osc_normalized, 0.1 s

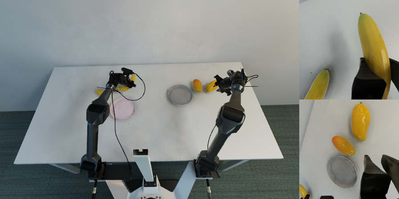R 453 -451 146, 41 13 -90, -73 -55 -41, 26. L 569 129 68, 46 -24 -85, -47 -88 0, 38. Camera -170 -26 995, 54 1 -84, -2 -100 -3

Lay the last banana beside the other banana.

[-0.004, 0.039, -0.021, 0.000, -0.002, 0.035, 0.50, 0.011, 0.044, -0.030, -0.013, 0.003, 0.110, 1.00]
